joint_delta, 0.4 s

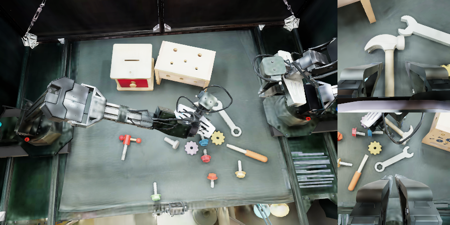R joints -3 -52 44 2 72 -3, 0 -278 233, -1 42 -91, 100 0 -1, 3. L joints -10 42 -16 40 50 -82, 6 -117 23, 43 -39 -82, -66 -75 1, 39. Camera -244 20 825, 33 -2 -94, -8 -100 0

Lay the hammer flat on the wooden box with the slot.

R500500500500500500499 L505504508501498494478
